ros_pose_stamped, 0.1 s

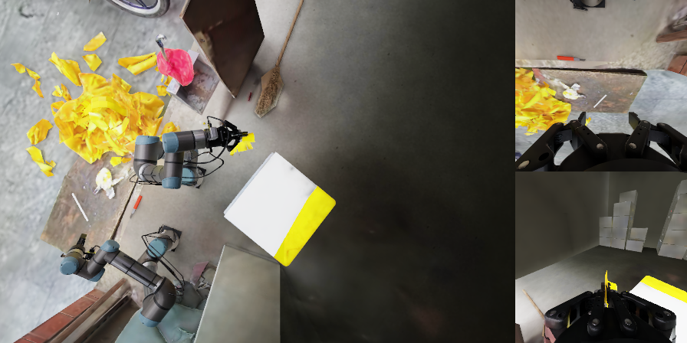R -342 -556 1060, -77 -48 -41, -53 85 0, 5. L 375 314 612, 46 2 -89, -2 100 1, 87. Camera -464 -387 2109, 1 -4 -100, -94 -35 0
right_pose: {position: {x: -0.3421, y: -0.5556, z: 1.0596}, orientation: {x: 0.230, y: -0.806, z: 0.151, w: 0.524}}
right_gripper: {position: 0.0048}
left_pose: {position: {x: 0.3745, y: 0.3141, z: 0.6120}, orientation: {x: -0.010, y: 0.972, z: 0.009, w: 0.235}}
left_gripper: {position: 0.0875}

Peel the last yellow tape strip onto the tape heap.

right_pose: {position: {x: -0.3387, y: -0.5558, z: 1.0606}, orientation: {x: 0.231, y: -0.805, z: 0.152, w: 0.524}}
right_gripper: {position: 0.0004}
left_gripper: {position: 0.0876}
